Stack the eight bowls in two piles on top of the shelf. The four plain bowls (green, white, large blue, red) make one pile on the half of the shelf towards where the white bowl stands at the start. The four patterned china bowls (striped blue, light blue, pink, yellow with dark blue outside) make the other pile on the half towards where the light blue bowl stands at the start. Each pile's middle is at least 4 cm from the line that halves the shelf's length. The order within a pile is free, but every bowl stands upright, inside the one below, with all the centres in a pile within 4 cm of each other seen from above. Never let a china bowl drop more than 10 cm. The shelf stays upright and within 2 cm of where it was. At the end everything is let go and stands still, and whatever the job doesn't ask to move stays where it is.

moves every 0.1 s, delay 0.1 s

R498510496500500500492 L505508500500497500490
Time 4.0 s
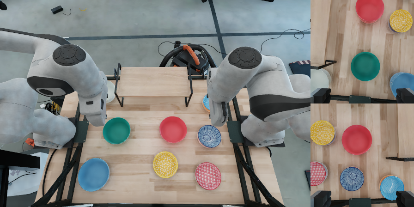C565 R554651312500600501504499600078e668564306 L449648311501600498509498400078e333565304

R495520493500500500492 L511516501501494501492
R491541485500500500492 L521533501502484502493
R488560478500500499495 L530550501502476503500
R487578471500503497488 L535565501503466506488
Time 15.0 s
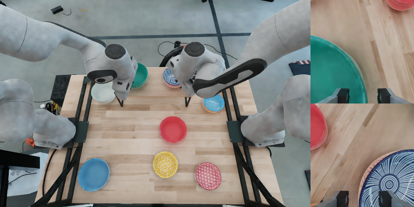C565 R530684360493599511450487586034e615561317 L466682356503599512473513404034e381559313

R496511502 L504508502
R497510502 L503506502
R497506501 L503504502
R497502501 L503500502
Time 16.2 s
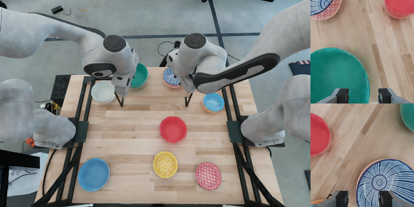C565 R527671355493599511450487586036e623559314 L468667352503599516471516406036e371558309

R533518418496498496500 L468519411492520505500
R535527412495498496500 L465527407491524506500
R535530413493498496500 L465529408491528506500
R534531415493498497500 L466530411490531505500
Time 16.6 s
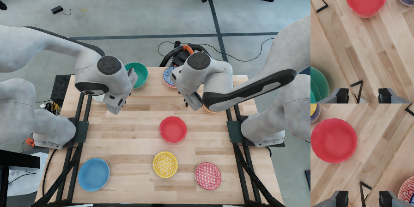C565 R534679330498600506447494584036e627558310 L462675326499599510451508413036e367558305

R533531418493498497500 L467531414490532505500
R531533420493498497500 L467533415490533505500
R529536421493498496500 L469535417490533505500
R527539422493498496500 L471538417490532506500
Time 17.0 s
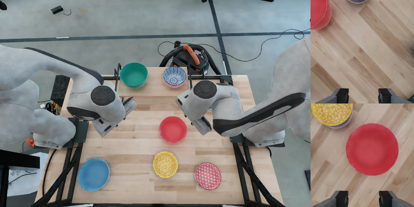C565 R541689304501600498444502582036e625558307 L454684300496600503425499434036e368558304

R526542422494499495500 L472540417491530506500
R525543422494499495500 L473541417492528506500
R524540425496499496500 L475539420493524506500
R522536428497499496500 L476535424494520505500
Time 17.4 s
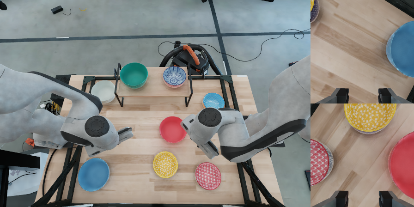C565 R549700280505600492441510580036e616560301 L447695275491600498410492458036e376559300

R516526441498500497500 L483526438496513504500
R510518452 L488519450497508503500
R504510472 L495510470497503502500
R500504487 L498505485
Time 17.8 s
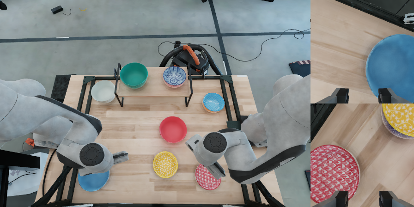C565 R554707263508599490440512579036e609563296 L442702259488599498405488470036e385560295

R499501497 L499501494
L498499498
L498499498
L498499498
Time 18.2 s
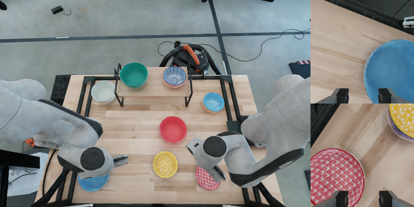C565 R553708262508599490441513580036e607564295 L442703258488599497406488469036e387561293

L498499498
L498499498
L499499499
hold
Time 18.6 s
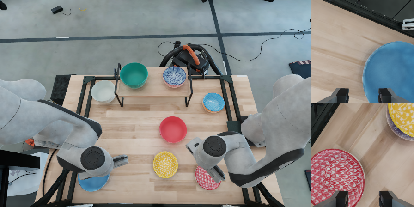C565 R553708263508599490442513580036e607564295 L442703257488599496406487469036e387561293

hold
L500499502
L500499502
L500499502
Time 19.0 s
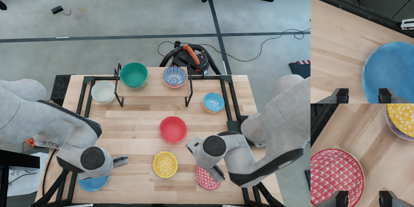C565 R553708263508599490442513580036e607564295 L442703257488599496406487469036e387561293

hold
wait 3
R502510498 L497509499
R503521496 L495520498
R504533495 L493533498
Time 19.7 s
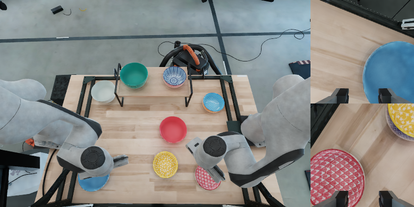C565 R553708262507599490442513580036e605565294 L442703257488599495406487469036e388562292

R506544494 L491544498
R505545495 L492546498
R503542495 L494543498
R500532494 L497533497
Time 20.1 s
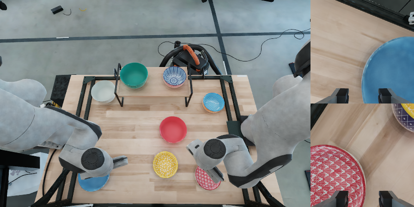C565 R555718262507599491442511581036e598569292 L439713257489599496406488469036e395565289

R498523494 L500524495
R498514495498499500463 L503515494500501501464
R498508496498498500463 L503509494500501501464
R499504496498498500479 L503506495500501501479
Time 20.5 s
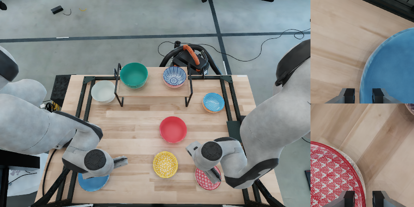C565 R555723261507599491443512581005e592573290 L439718257488599496406487469005e401568287

R499504497499498500494 L503506496
R499504498499498500494 L502506497500500501495
R499504498499498500494 L502506497500500501495
R498497500 L503498500
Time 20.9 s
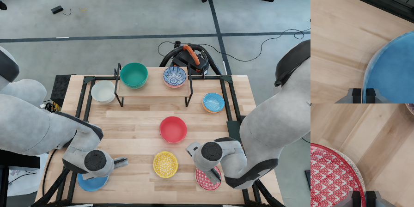C565 R555723261507599490443512581005e591573290 L439718257488599496406487469005e401568287

R498490503 L503490502
R492477515 L507474516
R487464526 L510458529500498501495
R479450544500501499494 L516442548500491501495
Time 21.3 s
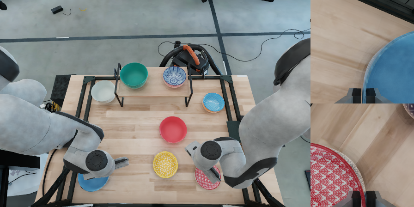C565 R553722263507599490442513581005e593571293 L441716258487599496406486469005e398566289

R474440559500502500494 L518431562500484500495
R472436571500503500494 L516428573500476499495
R473437576501504501494 L511431578500471499495
R477441576501504500494 L507436579501465499495
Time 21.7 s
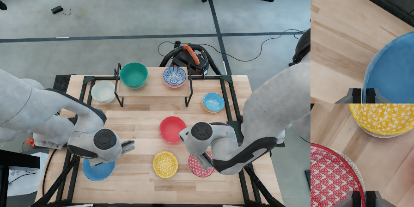C565 R543708281507599488446514583005e603565300 L451698276488599492414485451005e384560298

R478445575502505500494 L505441578502461499495
R479447573502505499494 L505445576503457500495
R479448573502506499494 L504448575503455500495
R481447573502506499494 L504450575502452501495
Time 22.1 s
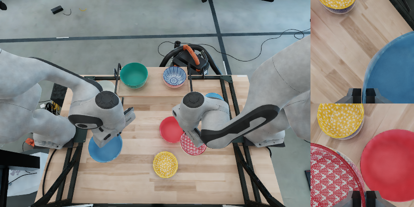C565 R534694303505599487453514587005e613561307 L455682299493599488441486420005e368558305

R482446574502507499494 L506450576502451501495
R485446574502507499494 L505452577502451502495
R487445574502507499494 L504453578502451502495
R490447575502507498494 L501457579502451502495
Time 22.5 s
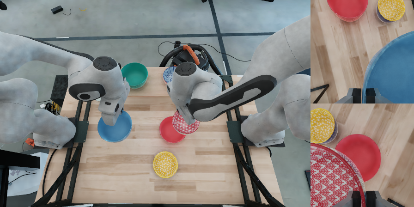C565 R526681326503599487461514591005e617560311 L460669322500599485487485402005e360558306

R492448576502507498494 L499460581502452503495
R494453579502507498494 L496467583502454503495
R495458581502506498494 L495472585501456503495
R496469585502505497494 L494482587501460503495
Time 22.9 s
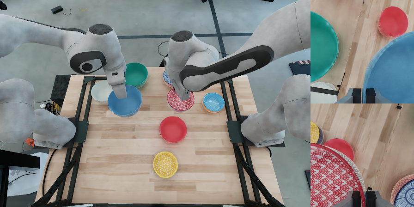C565 R522667349501599486469513594005e618560315 L461658347508599487534485407005e360558307

R495480588502505496494 L495490588501463504495
R496496586502504495494 L495500585500469505495
R496507582502503495494 L497506582500474506495
R497513565501501495494 L498508567500483505495
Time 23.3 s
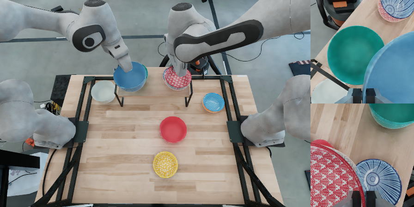C565 R521663374499599487474512596005e612562320 L458656373512599490562484423005e366558310

R497513549500500495494 L500508552500489505495
R498506528499500496494 L502505530500494504495
R498498512 L502501514500497502495
R500492503 L500498504
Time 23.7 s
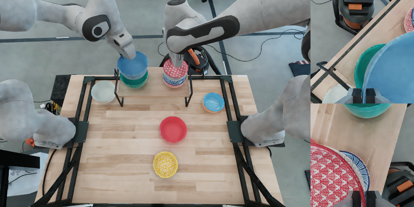C565 R520669386503599488475512596005e604566325 L459659386509599491568487428005e374559315

R502489500 L498496500
R504488499 L497495499
R504489499 L497495499
R504490499 L497495499
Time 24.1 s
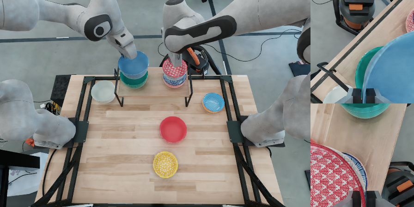C565 R519668387503599488475513596005e603567326 L459659386509599491569487428005e375559316

R504492499 L497496498
R504495499 L497496497
R503497498 L498497497
R502499497 L499497497
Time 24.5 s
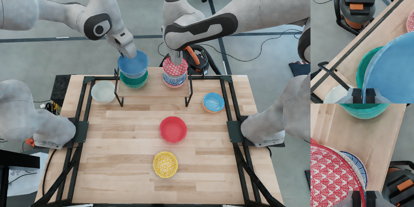C565 R520666387504599487475513596005e604566326 L459658386509599491569487429005e375559316

R502500497 L499498498
R502501498 L499499498
R502502498
R503502499 L499502499
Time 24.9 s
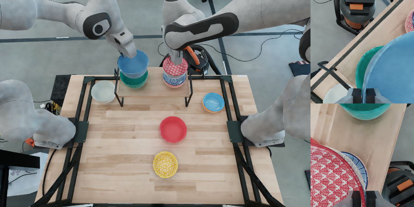C565 R520666387504599487475513596005e604566326 L459658386509599491569487429005e374559316

R502501499 L499502499
L499502499
L499502499
L499502499
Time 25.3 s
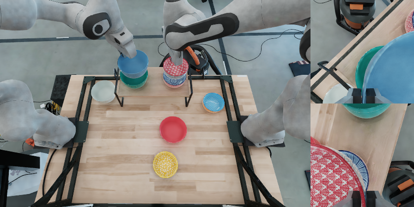C565 R520666386504599487475514596005e604566325 L459658386509599491569487429005e374559316

hold
hold
hold
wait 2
R500509500 L498510500
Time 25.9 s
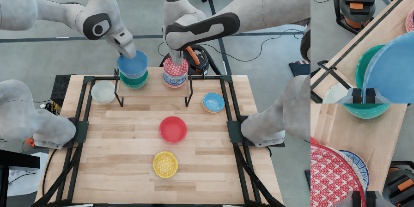C565 R520666386504599487475514596005e605566325 L458658386509599490569487429005e374559316

R501517500 L496521500500500501495
R501525499 L495531500
R501530500 L494538501
R499529501 L497538504
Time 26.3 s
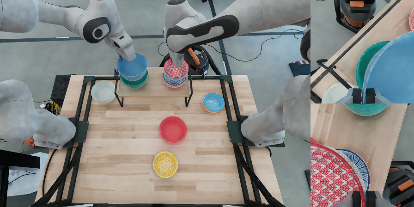C565 R522670386503599487475513596005e604566326 L456663384508599491570488430005e375559316

R497528502 L500535505
R495524503 L503528506
R494521503 L504522507
R494518503 L505518507
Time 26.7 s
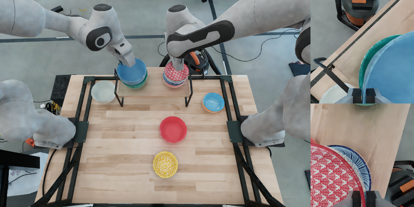C565 R522676386503599487476513596005e602567326 L455671384507599491571489430005e378559317

R494516502 L505516506
R495514502 L504514506
R495513501 L504513505
R495512501499499499528 L504512505499502499529
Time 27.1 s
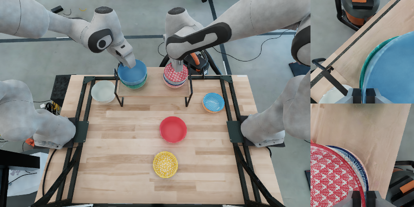C565 R522678386503599488476513596005e601568327 L456673384507599491571488430005e379560318

R496511501499499499528 L504512505499502499529
R496510502500499499524 L503511505500502499524
R496510502 L503510505
R496510502 L503509505
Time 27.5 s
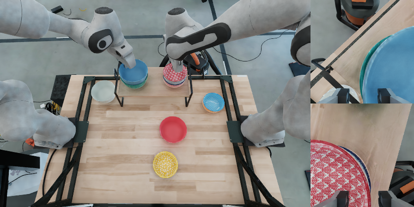C565 R522678386503599487476513596035e601568327 L456674384507599491571488430034e380560319

R496510502 L504509505
R496510502 L503508505
R496508502 L502506504
R497505503 L502503503
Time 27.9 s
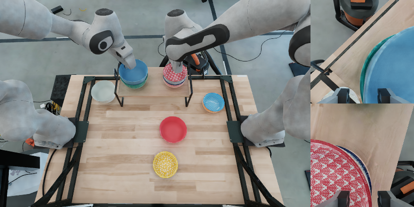C565 R521681385504599488475513596033e600569327 L456676385508599491569488429034e381560319

R497488505 L501492504
R497473507 L501483504
R497451508 L500469504
R500434507 L497458503
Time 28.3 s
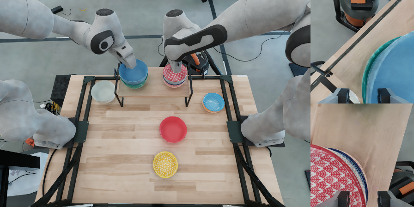C565 R519678387503599488475513596033e600569327 L457675386509599492569488429034e381560319

R497437490499499499505 L493448501499500501505
R495446474500499499505 L489443501499500501505
R489465448501497498500 L481454503500500502505
R482481428502496497500 L475468505
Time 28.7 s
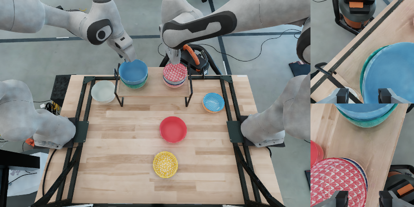C565 R515662383500599485472514595037e603566325 L457662388511599490568485428036e377559318

R480498414503495496500 L464489507500500503500
R483509408503494496500 L455505509500501503500
R488519411503493497500 L446520506500503503500
R492526416504493498500 L440529503501504503500
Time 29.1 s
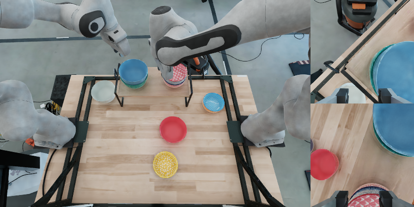C565 R504665355503599484465516592037e603566319 L448662392510599489568485428036e373559317

R496533421504492498500 L440534497502505502500
R497539423504492499500 L442537491502506501500
R498545425504492499500 L446538485502506500500
R498549426504492499500 L448539482501506500500
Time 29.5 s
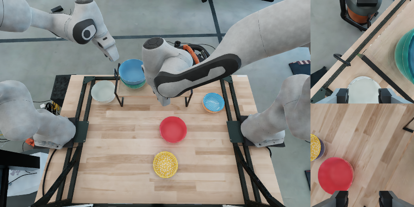C565 R500675330505599485455515588037e599567314 L432675394508599489565486425036e371559318

R499551427504492499500 L450540480501506500500
R499552427504492499500 L452541479501506500500
R501551427503493499500 L455543479501505500500
R502550426503494499500 L458545479501505500500
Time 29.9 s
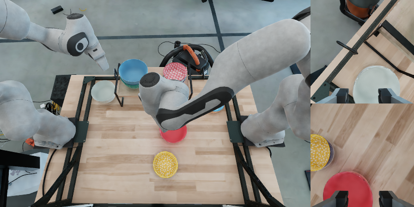C565 R499691305506599486446515583037e591571309 L418688389508599489561487422036e371559319

R504545428503495499500 L465542482500503500500
R505540430504496500500 L471539484
R505528443504498500500 L481530489
R503518455504499500500 L489523492
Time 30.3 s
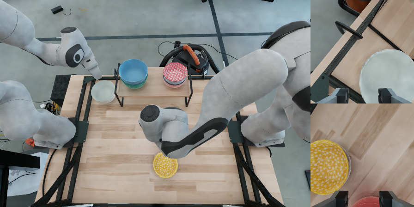C565 R501706282508599487442515580037e584576303 L408699385508599489559486420036e374560323

R500507476503500500500 L496513495
R497500492503501501500 L500507495
R496497502503502501500 L503502495
R497496504504502501500 L504500495
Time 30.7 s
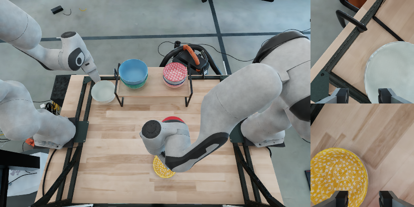C565 R501708275508599487441515579037e582579300 L406703385507599489559487420036e378561325

R498496504504501500500 L505500495
R498497504504501500500 L505500495
R499497503 L504500495
R500497502 L503500496
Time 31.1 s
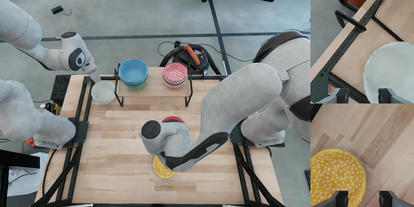C565 R501708276507599489442513580037e582579300 L407703385507599489559487420036e378561325

R501498501 L501500497
R502498500 L500500497
R502498499 L499500498
R502498499
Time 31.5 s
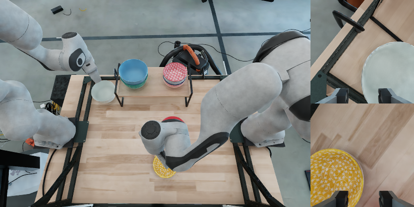C565 R501708276507599490442512580037e582579300 L407703384507599489558487420036e378561325

R502498499
R501498500
R501498501
R501498501
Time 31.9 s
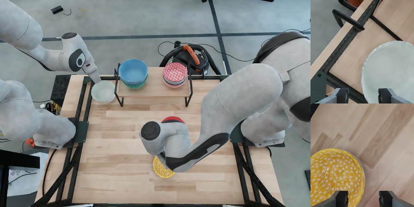C565 R501708276508599490442513580037e582579299 L407703384507599489558487420036e378561325

R501498501
hold
hold
hold
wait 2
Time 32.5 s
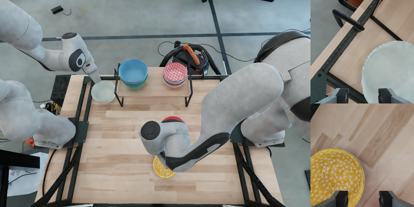C565 R501707276508599490442513580037e582578299 L407703384507599489558487420036e379561325

hold
R502511498 L501509498
R504522496 L502520497
R504534494 L502533496
R503545493 L499544498500504503500
R500547493 L496547501500505505500
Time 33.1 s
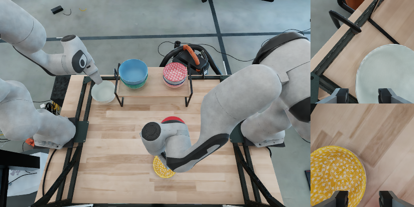C565 R502711275509599491442513580037e580580299 L409707381512599490560485422036e383562327

R498545495 L495545505500504505500
R496534496 L497535510499504504500
R493524496 L498526512499503503500
R491515496499500502463 L499517512499503501464
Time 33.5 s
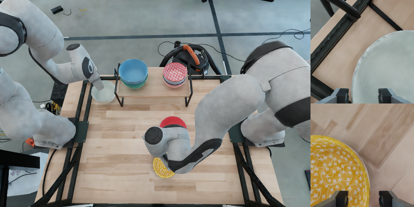C565 R505721275510599491442513580037e576584298 L408716380508599490560487421036e392567332

R490510496498500502463 L500512511500503501464
R490509496499500502478 L500509510500503500479
R491509496499500502494 L500508509500503501494
R491508496499500502493 L501508508500503501494
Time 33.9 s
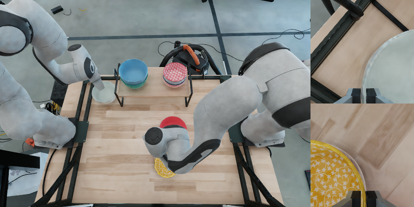C565 R504722275509599491442513580006e575585298 L408717380508599490560487421006e394568334

R491508496499500502494 L501508508500503501494
R492498498 L500501508
R493487500 L499493506
R494467512 L497478505
